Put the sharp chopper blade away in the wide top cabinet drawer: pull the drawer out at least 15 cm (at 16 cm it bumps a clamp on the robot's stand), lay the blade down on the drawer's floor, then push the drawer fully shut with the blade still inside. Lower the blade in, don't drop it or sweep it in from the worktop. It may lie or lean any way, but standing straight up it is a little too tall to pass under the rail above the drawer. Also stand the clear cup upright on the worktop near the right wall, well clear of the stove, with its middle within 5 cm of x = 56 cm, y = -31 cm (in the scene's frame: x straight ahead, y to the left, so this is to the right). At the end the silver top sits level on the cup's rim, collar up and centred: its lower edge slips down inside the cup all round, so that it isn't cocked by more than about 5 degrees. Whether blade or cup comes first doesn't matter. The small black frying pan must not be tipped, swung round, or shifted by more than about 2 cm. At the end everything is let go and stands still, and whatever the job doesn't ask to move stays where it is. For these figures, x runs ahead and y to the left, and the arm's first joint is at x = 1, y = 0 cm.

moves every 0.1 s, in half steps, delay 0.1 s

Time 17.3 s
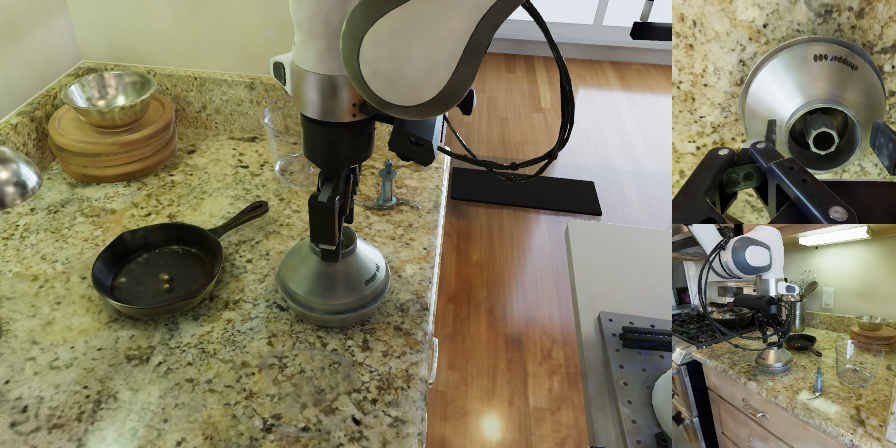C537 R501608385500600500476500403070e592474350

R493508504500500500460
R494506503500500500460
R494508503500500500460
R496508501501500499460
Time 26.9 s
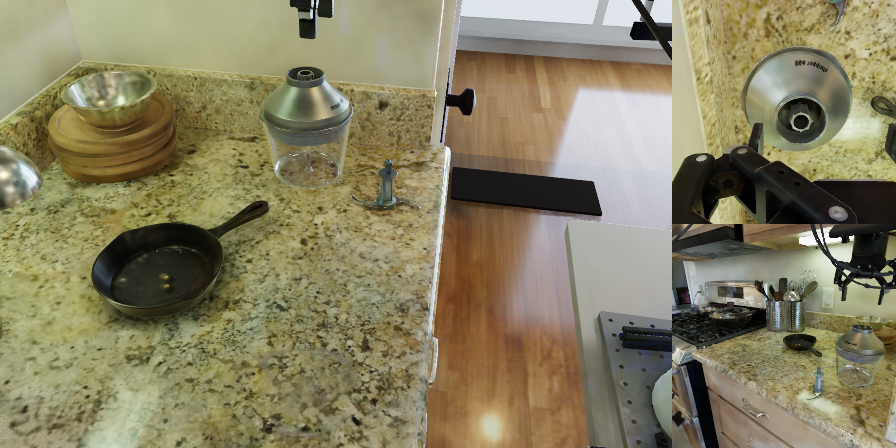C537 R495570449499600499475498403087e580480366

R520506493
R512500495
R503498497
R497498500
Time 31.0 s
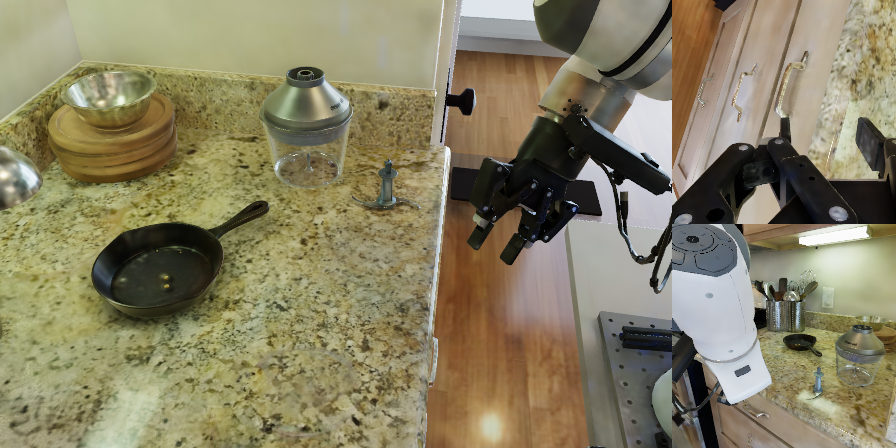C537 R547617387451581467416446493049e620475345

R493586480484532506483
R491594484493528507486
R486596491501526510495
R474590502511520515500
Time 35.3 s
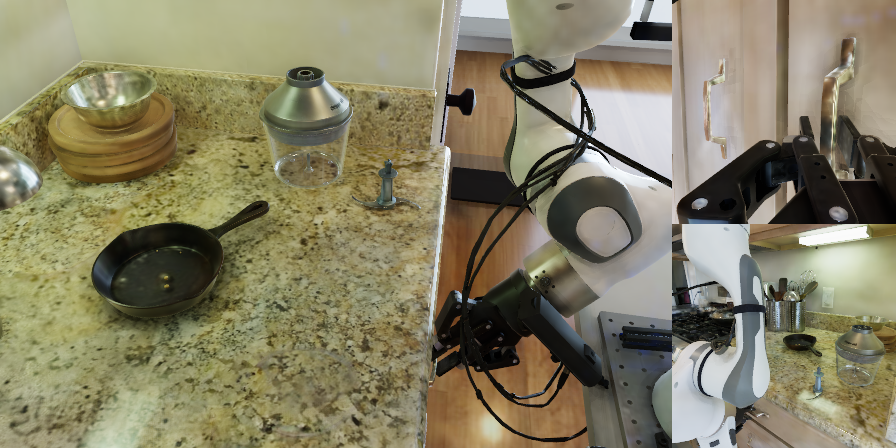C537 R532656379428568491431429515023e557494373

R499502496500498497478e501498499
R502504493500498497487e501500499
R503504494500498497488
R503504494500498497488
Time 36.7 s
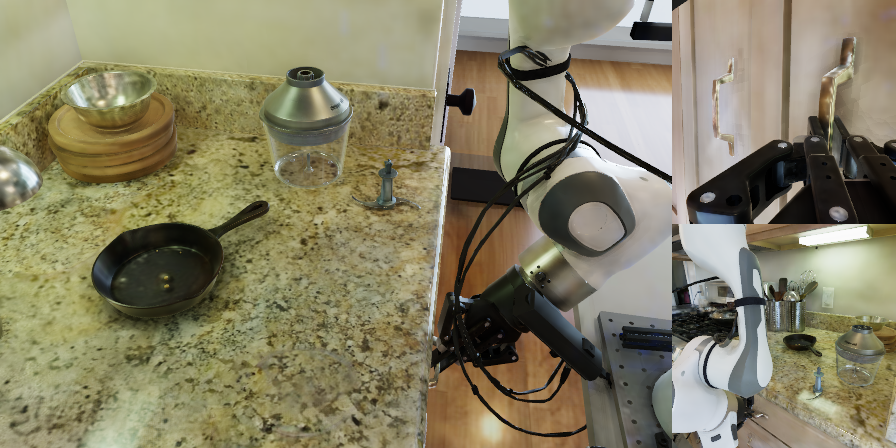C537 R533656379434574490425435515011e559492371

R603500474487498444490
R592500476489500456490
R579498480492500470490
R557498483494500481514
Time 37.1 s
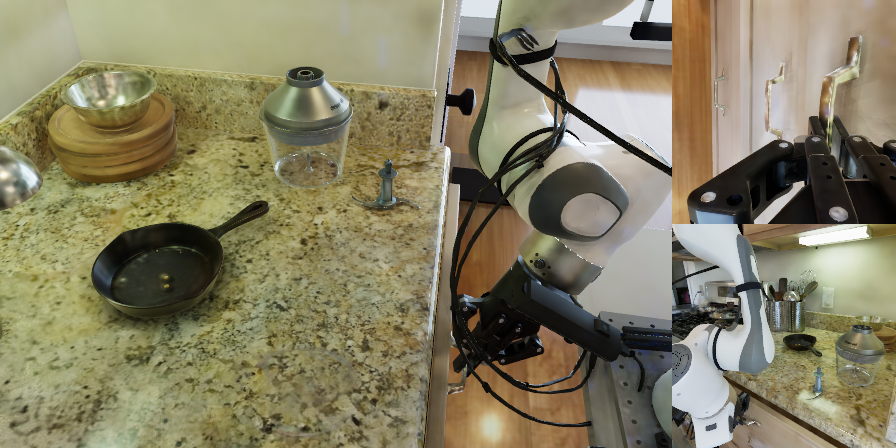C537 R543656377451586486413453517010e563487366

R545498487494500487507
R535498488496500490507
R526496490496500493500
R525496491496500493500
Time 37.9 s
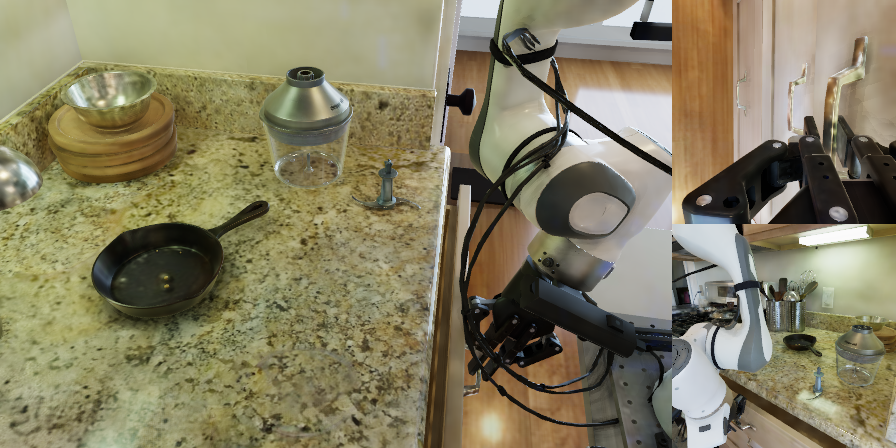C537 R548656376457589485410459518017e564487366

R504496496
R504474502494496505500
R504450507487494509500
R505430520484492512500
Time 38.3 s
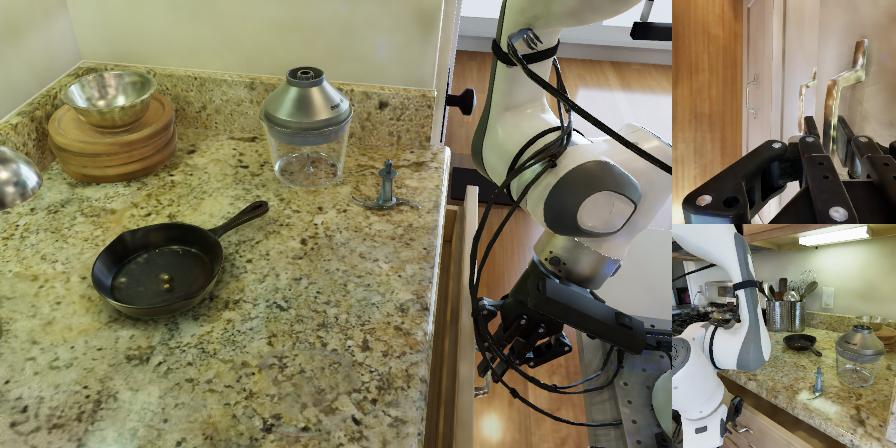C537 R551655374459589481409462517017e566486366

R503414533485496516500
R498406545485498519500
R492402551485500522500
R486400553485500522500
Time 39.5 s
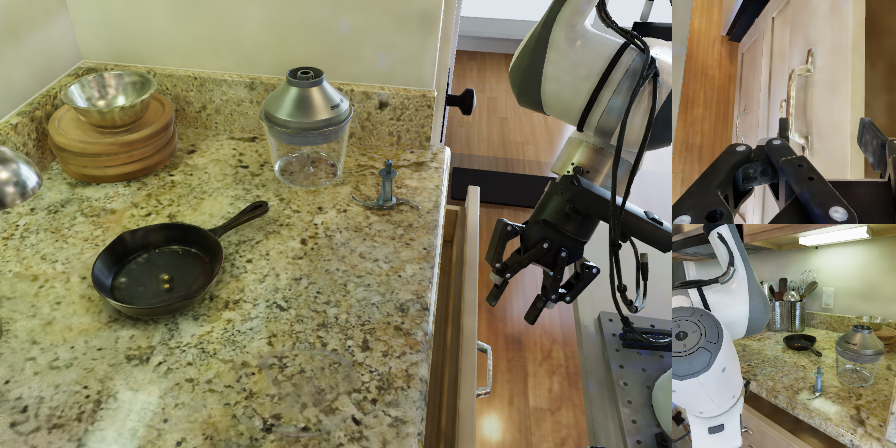C537 R555635382455581462411458515054e598475361

R488488516498504507500
R492494512
R495498507
hold
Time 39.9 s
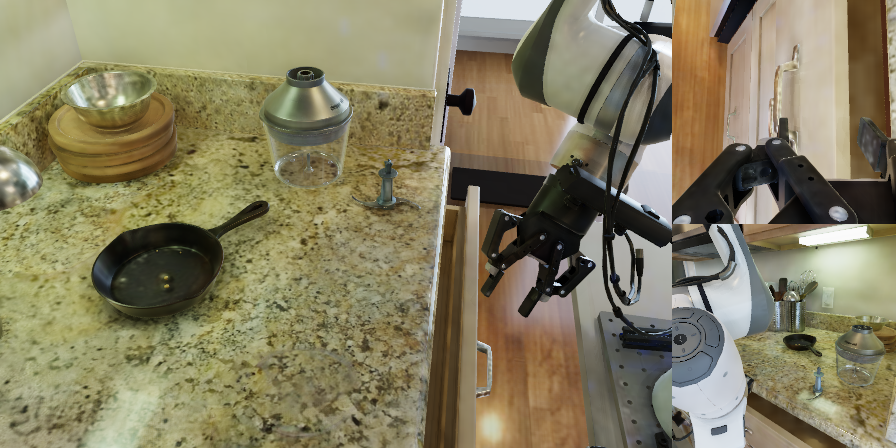C537 R553633384451579462413455518054e599475361

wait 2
R488504508503500500500
R475506517504500502500
R465508527506500503500
R456512529507500505500
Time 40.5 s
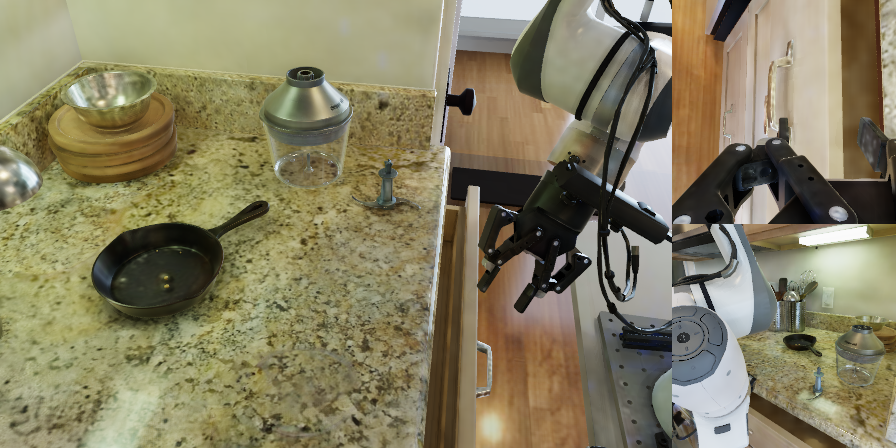C537 R552632385450578463413453518054e598475361

R456518529506500503500
R455522527506500503500
R468548518
R480572507
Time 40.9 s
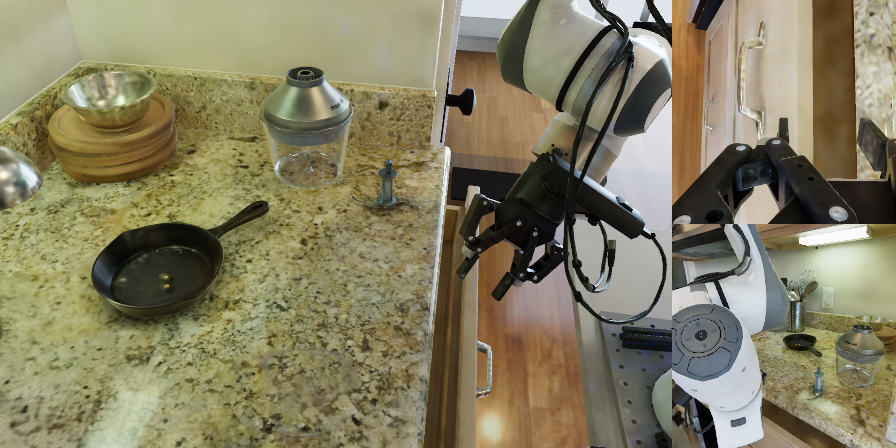C537 R545631390446577466416449518054e594476363

R494588497502496496500
R505598493499496493500
R509580495499496490500
R510558496501496489500
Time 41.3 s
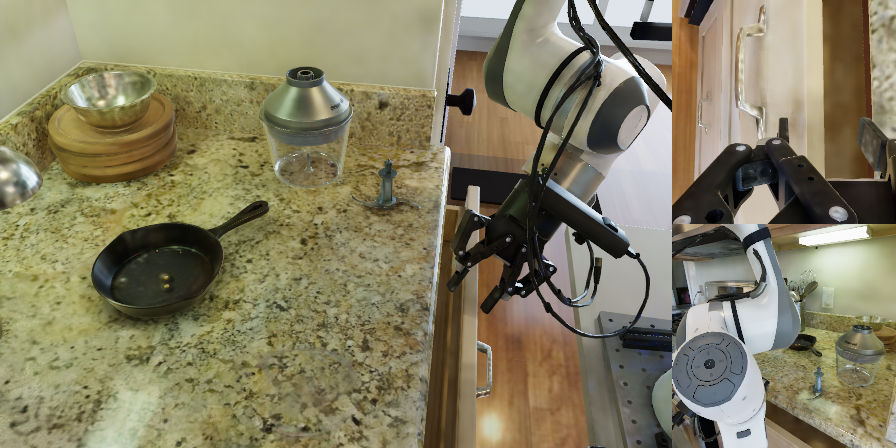C537 R544639390445577466416448519054e584479369

R519536497501496489500
R526520493501498486500
R545510487498496483494
R566504484497496479494
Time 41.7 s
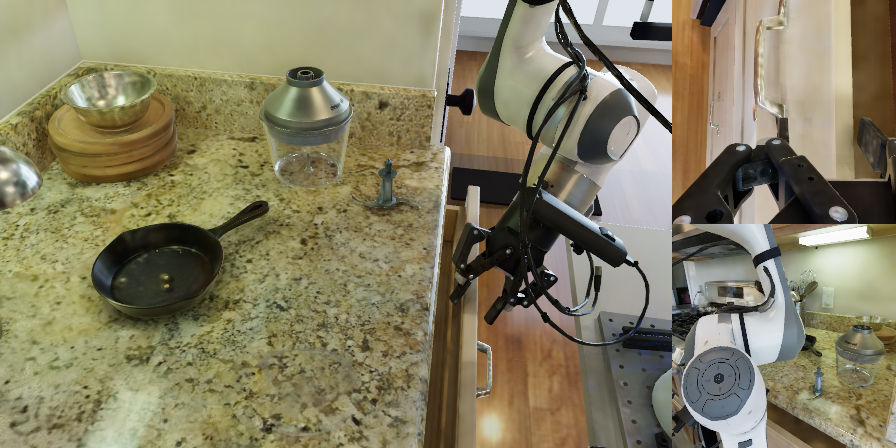C537 R546643390448578465414452518053e579482372

R579500480495498477491
R588500478496498474495
R582502477498500477500
R578502478500500479495
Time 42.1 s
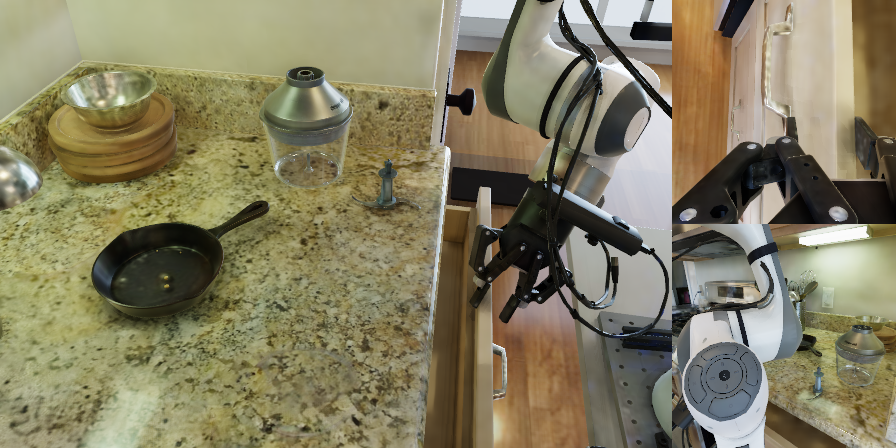C537 R553642389454580460411458518043e581481371

R566502481501500480500
R559502482500500482500
R552504483501500483500
R546502485501500486500
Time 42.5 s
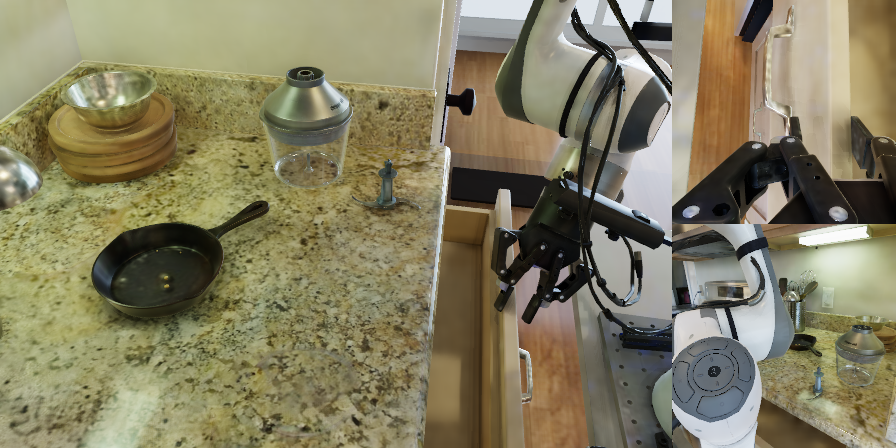C537 R560642388460582459409464519038e585479370

R540502485502500487500
R539502486502500487500
R539502486499500487500
R539500486498500486500
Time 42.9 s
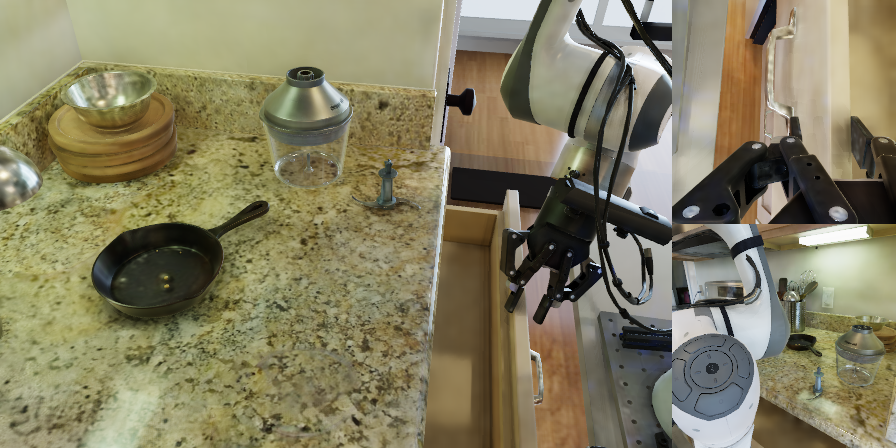C537 R563641387463583458407468519038e586479369

R532502487501500489500
R526502490500500492500
R520502490502502493500
R519504491503502494500
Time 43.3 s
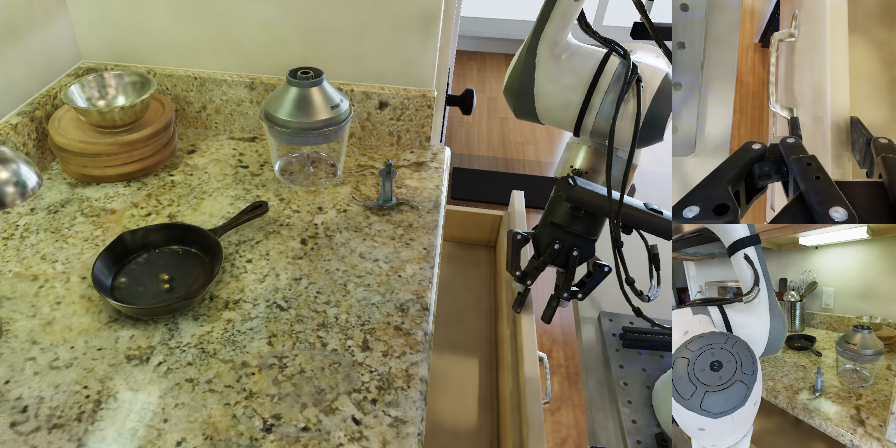C537 R565641387465583456406471519038e587478369

R519504491503502494500
R519504491503500494500
R517504492503500494500
R515504492
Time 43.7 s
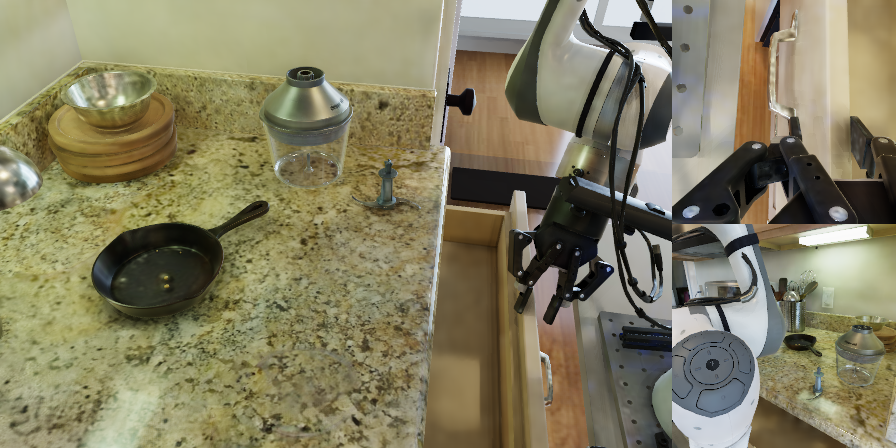C537 R566641386466583457406471519038e588478369

R510504493
R506504495
R502502496
hold
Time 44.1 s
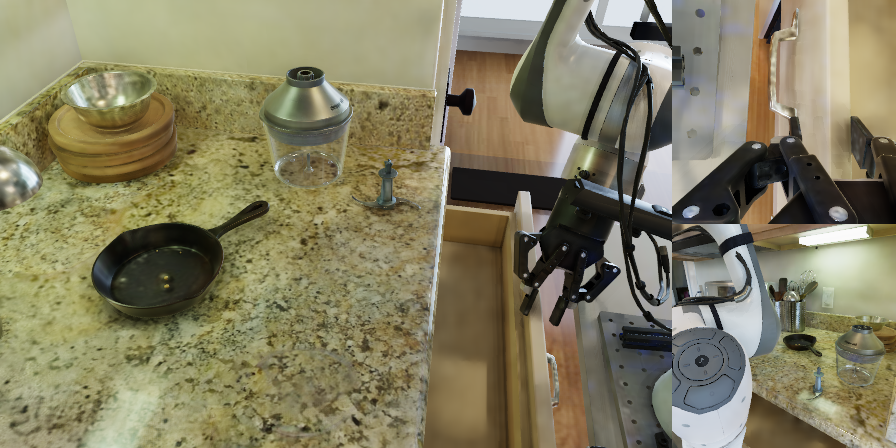C537 R567641386467584458406472519038e589478368

hold
hold
hold
hold
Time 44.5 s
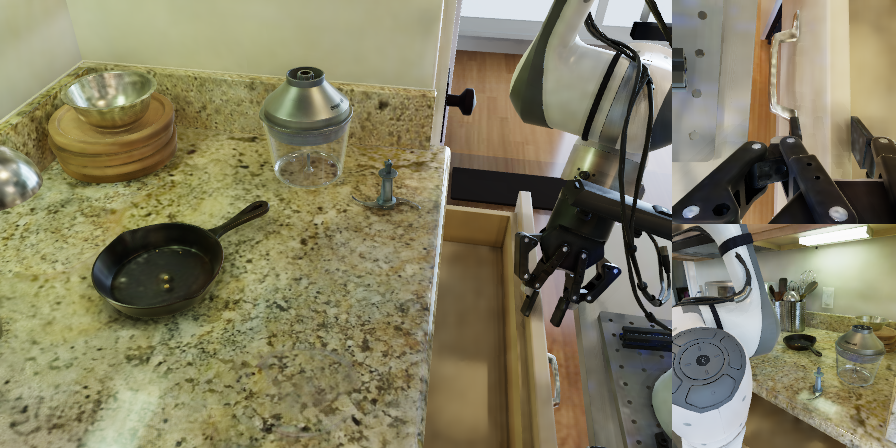C537 R567641385467584457406473519038e589478368

hold
R498502504
R498502504
R498502504
R493496507500502500510
R487492506500502500510
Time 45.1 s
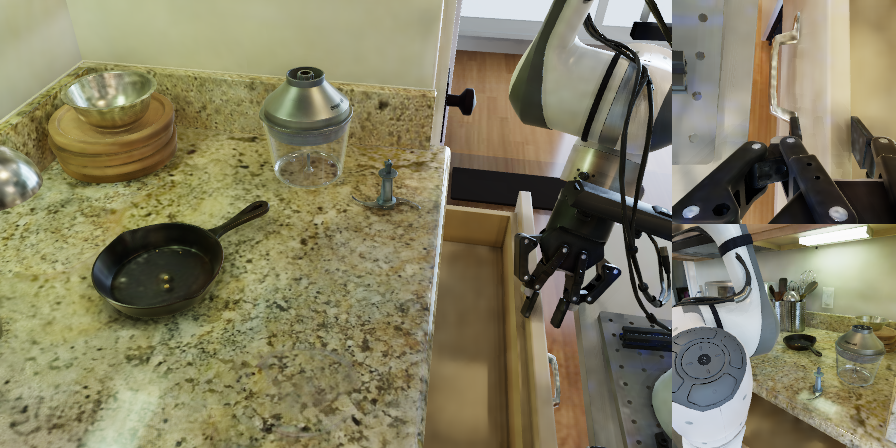C537 R567641385468584457405473518039e589477368

R484468512500500500509
R481446517
R469416525503494503500
R456394529505490506500
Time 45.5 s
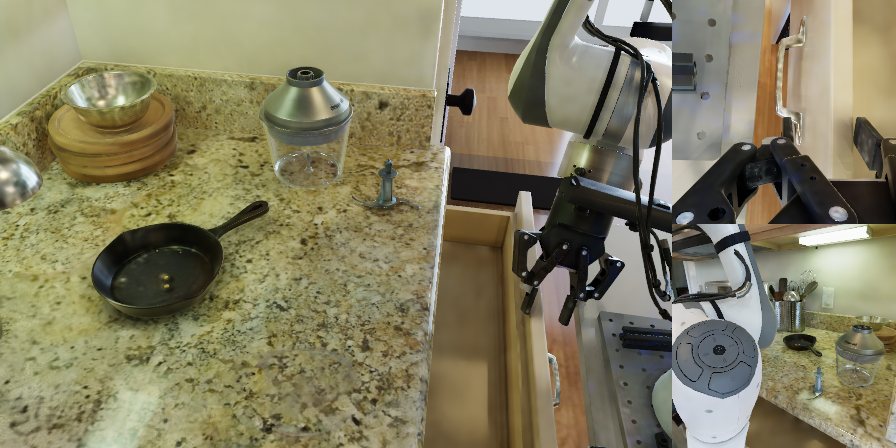C537 R568639385473585455404478516049e593477366

R449398524504478504500
R452408519503468503500
R459422518501460499500
R465434521499454493500
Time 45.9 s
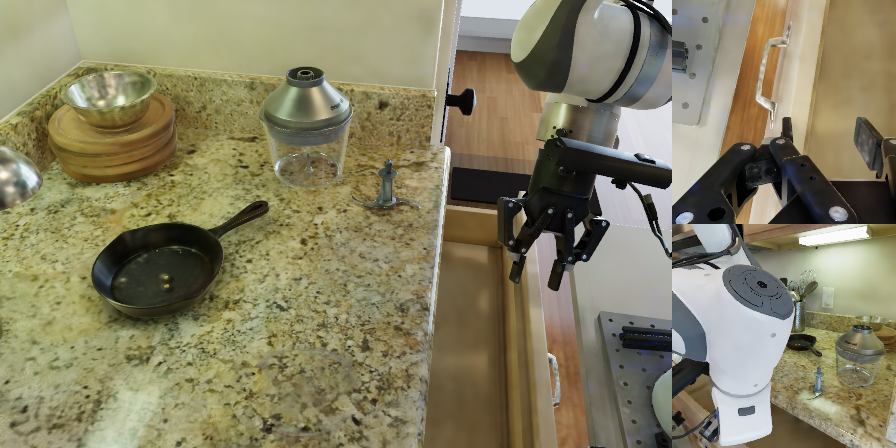C537 R563628389481587454402479502049e606474358

R470440524498452489500
R472442525496450487500
R472444525498448486500
R472448525498448483500
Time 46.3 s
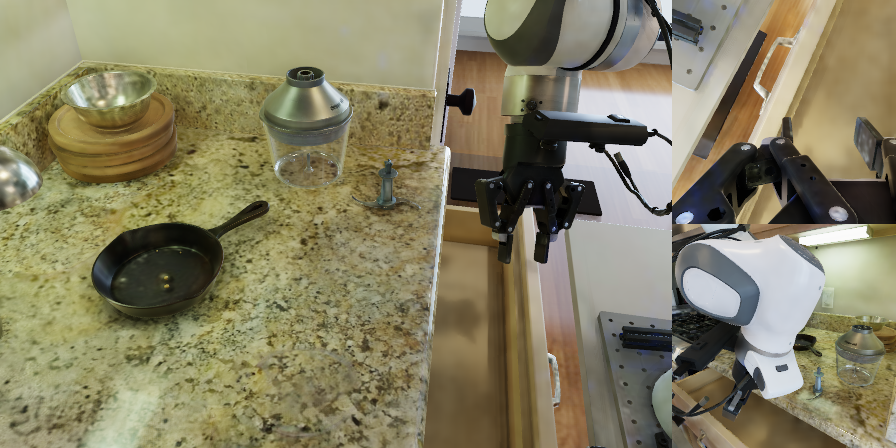C537 R559621392496588453404484477049e606474356

R472452525498446483500
R473454527498446480500
R473456527498446480500
R472458528497444481500
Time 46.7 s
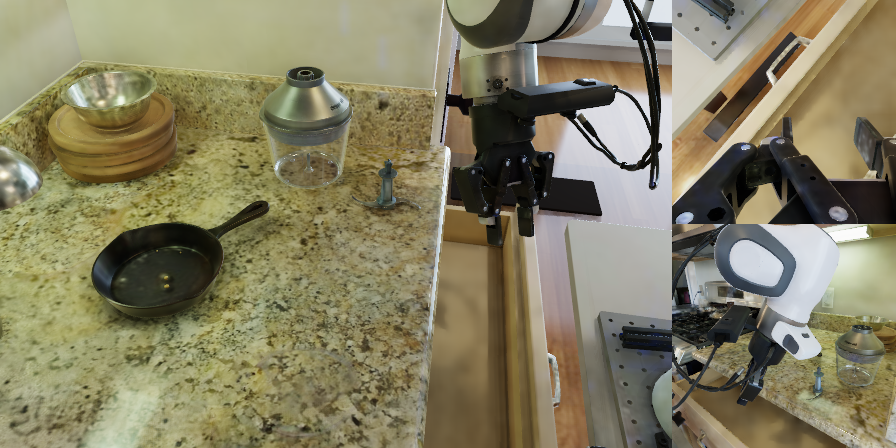C537 R555614395515589456413491452049e602474356

R472460528497444481500
R472460528495444483500
R470462530494442481500
R470464530495442480500
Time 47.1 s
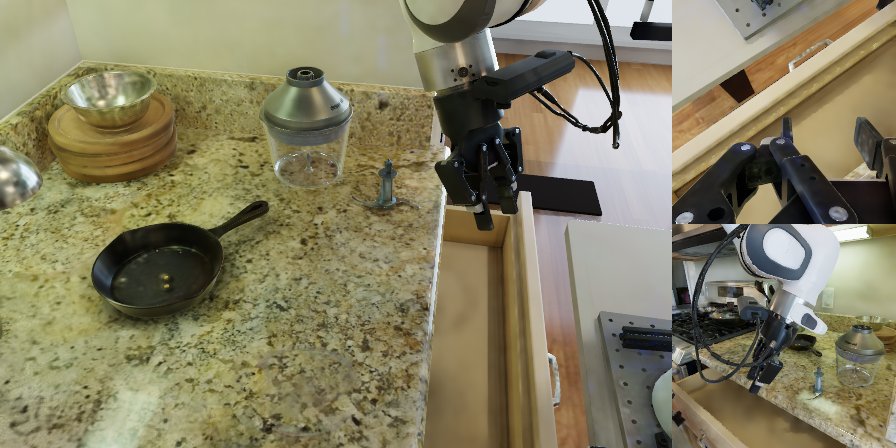C537 R551609398533587465428499431049e596474357

R469466531495442480500
R467468530495442480500
R467470530495444480500
R467470530495444480500
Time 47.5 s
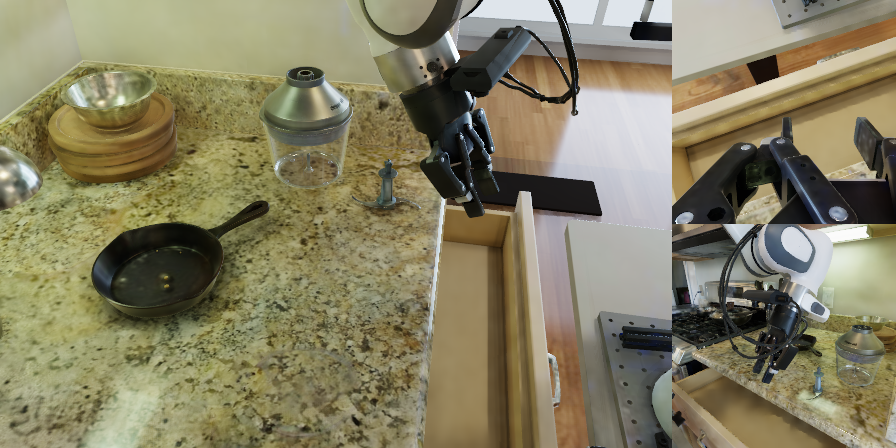C537 R547606402548585478450505413049e590475358

R466472531495444480500
R465472529494444478500
R465474529494444478500
R463476531495444477500
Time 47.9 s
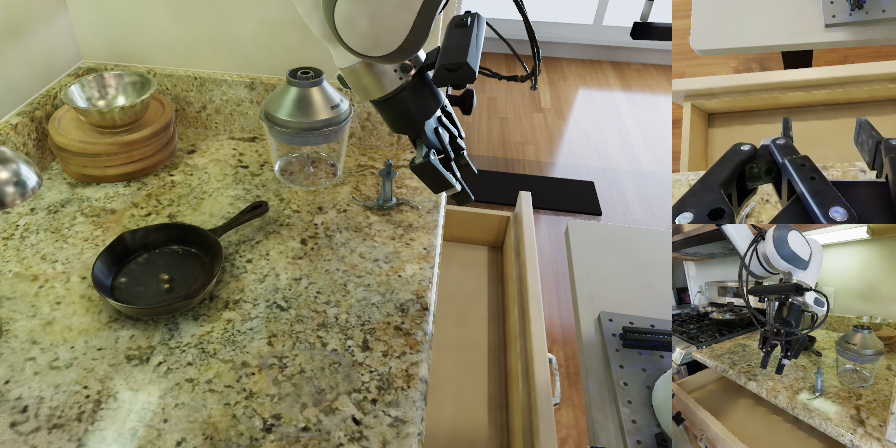C537 R542603407559581494477510403049e584477357

R463478531495444477500
R462480529495444477500
R462480529495444477500
R462482529495446477500
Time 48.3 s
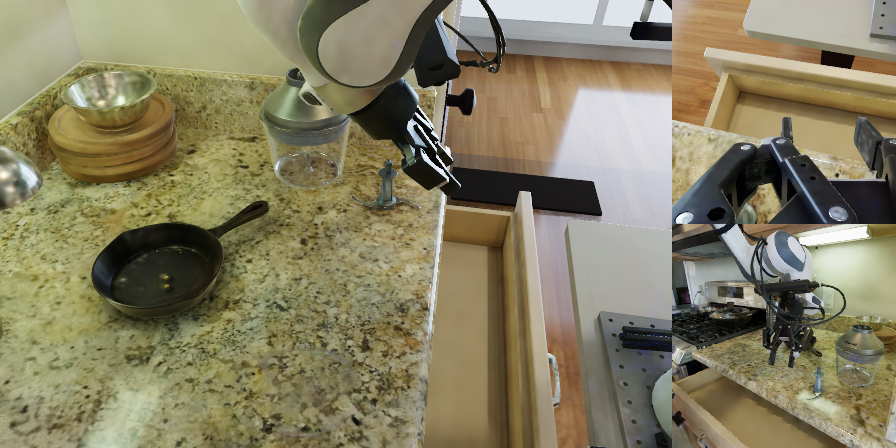C537 R537601411564576513506512401049e579478357

R462482529497446479500
R462484529498446477500
R459488529498446477500
R456492529497446479500
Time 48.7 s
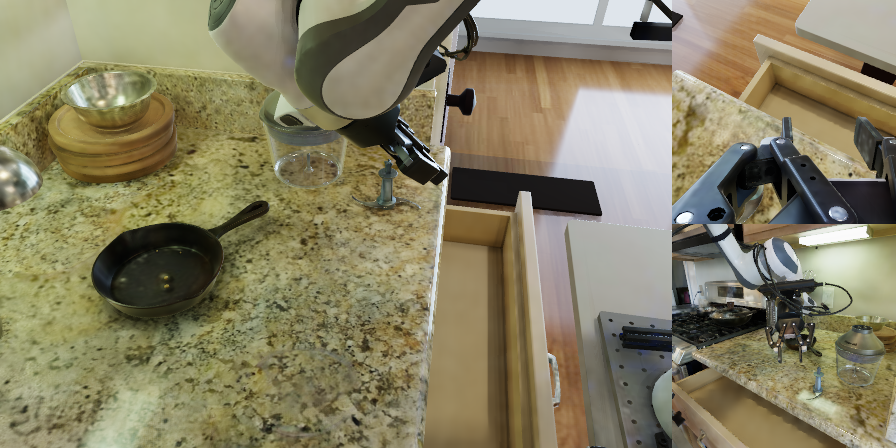C537 R532600416565569532534512407049e576479356

R453498532497446479500
R452500533495446480500
R455504530497448481500
R461506525497454484500
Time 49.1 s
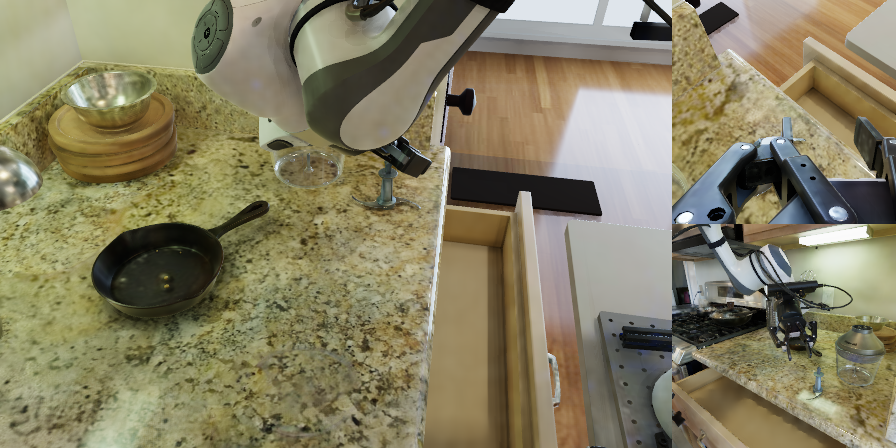C537 R525599420559563550559509419049e573480355

R469506520497460484500
R481504512495474488500
R485504508496478490500
R485504511496480490500
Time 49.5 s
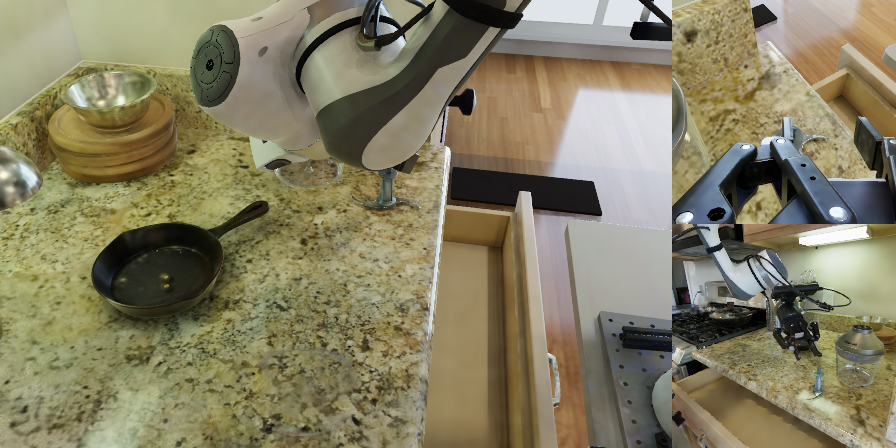C537 R521600423553560561572506431049e572480354

R484504509496478490500
R484504509496478490500
R484504509496476490500
R487504506496482490500
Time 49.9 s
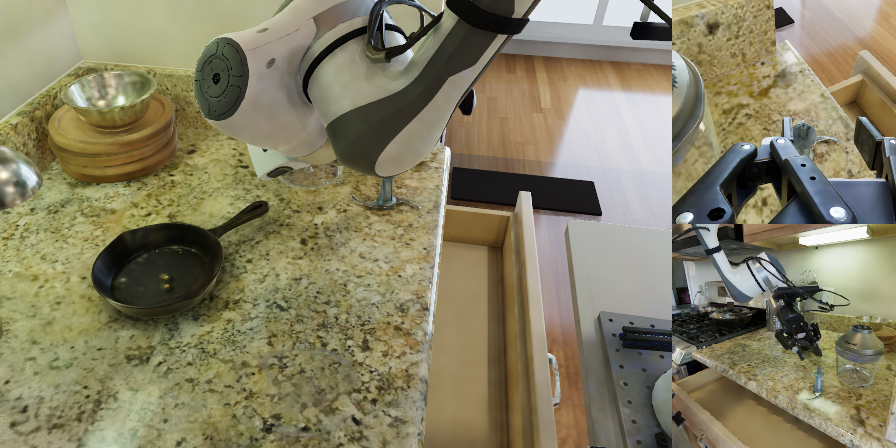C537 R518601425548558566579504439049e571481354

R493502504496488493500
R496500501496492493500
R497500500496494496500
R499500499496496496500
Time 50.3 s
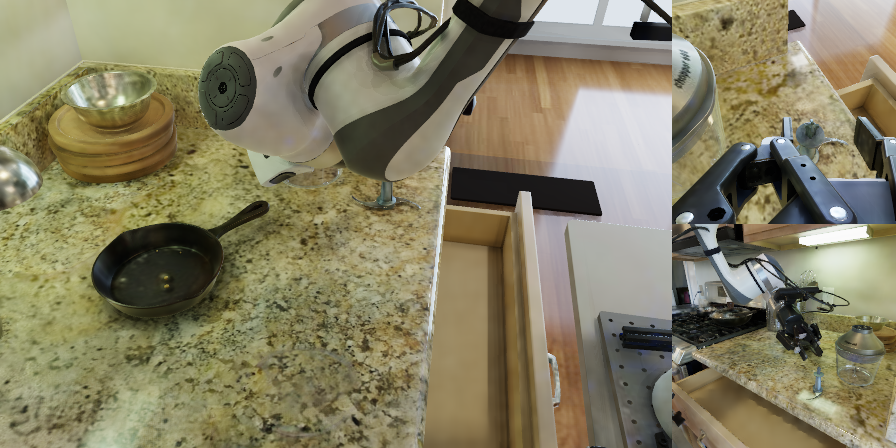C537 R517601426546557568582503443049e571481354

R499500499496496496500
hold
hold
hold
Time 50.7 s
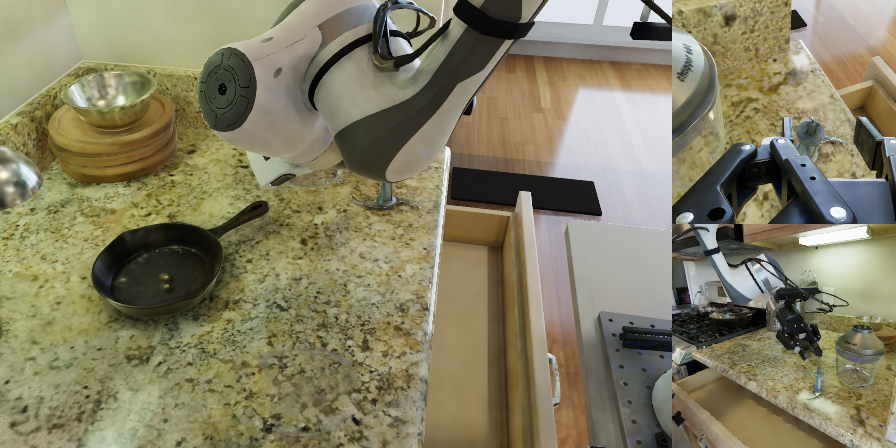C537 R517601426545557568583501445049e571481354

hold
hold
hold
hold
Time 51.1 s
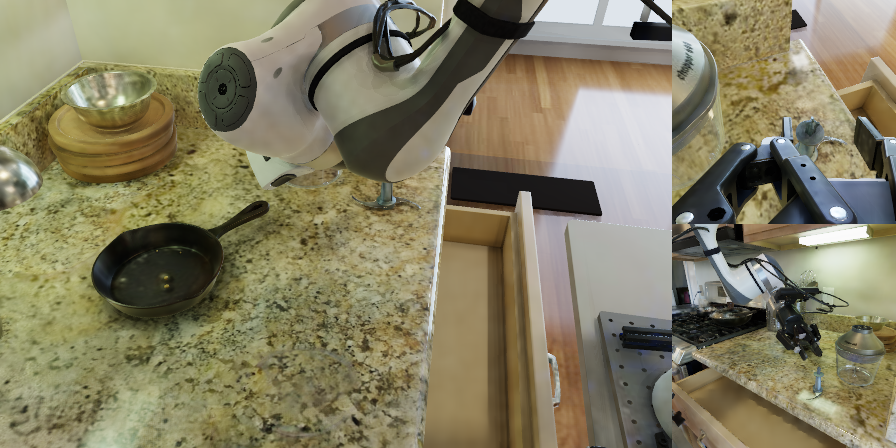C537 R517601426545557568583500445049e571481354

hold
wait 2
R503516506
R504534513
R507550520
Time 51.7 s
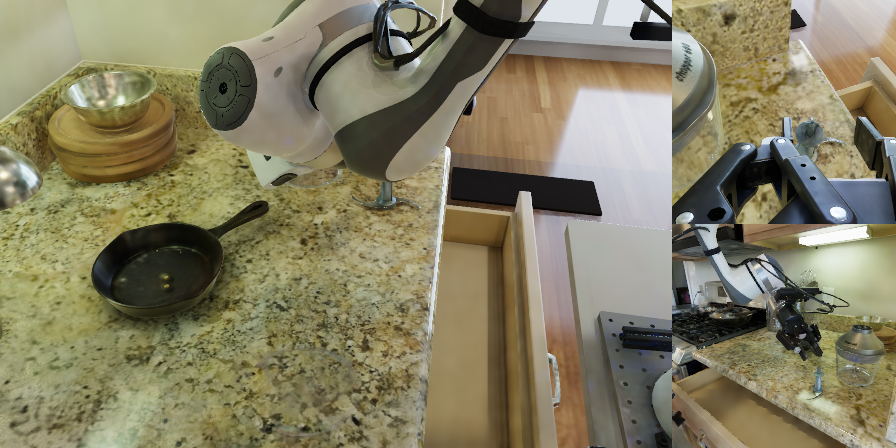C537 R517602426545558568583500445049e571481355

R510562526
R514564530
R515560532
R513546529
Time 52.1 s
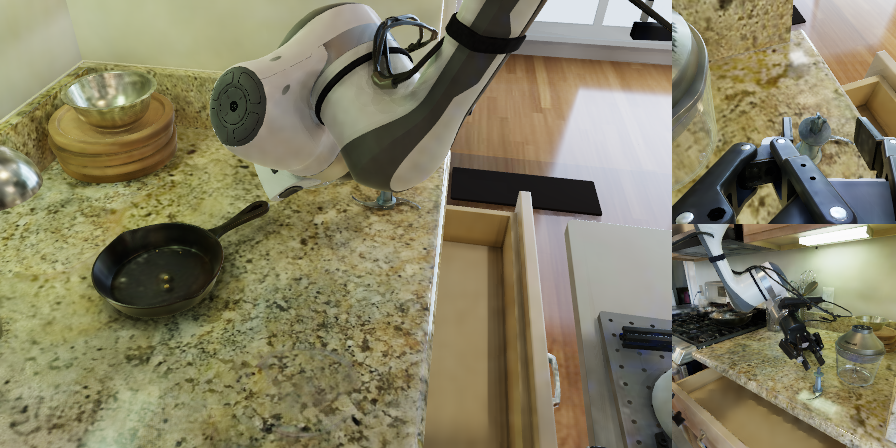C537 R519609429546558567583498445049e567483357

R512534525
R505520517506502503500
R502512511506502503500
R498508507504502504460
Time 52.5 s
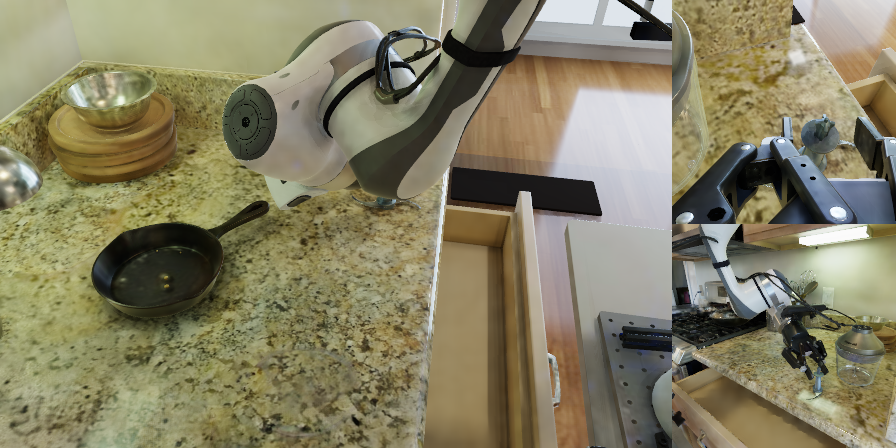C537 R521613432546558567583498445049e565484358

R498506507504502504460
R498506507504502504460
R498506507504500502463
R498504504503500500472
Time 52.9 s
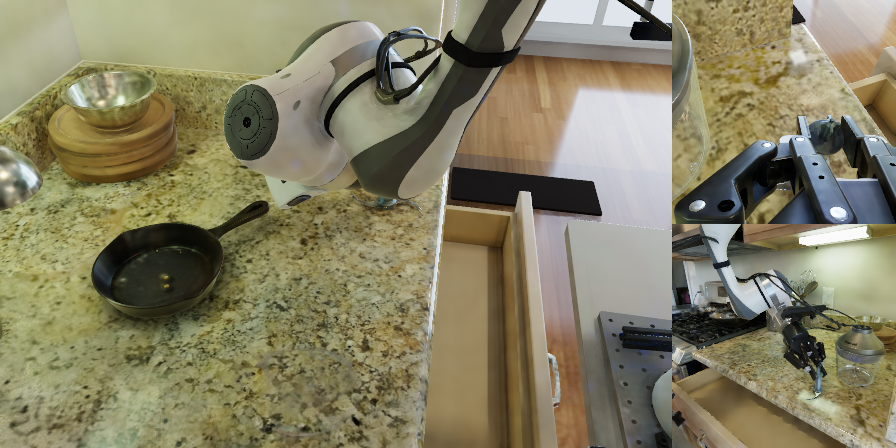C537 R521613432546558567583499444028e565485358

R497504500501500501472
R499504499500500500472
R497504497
R497506497
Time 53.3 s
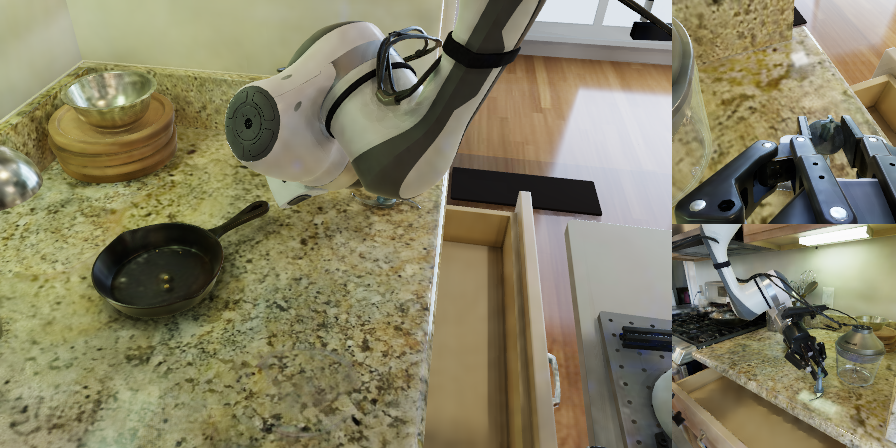C537 R521613433546557568583500444027e564485358

R497504497
R499504499
R500484497
R503464497
R504444496
R507426496
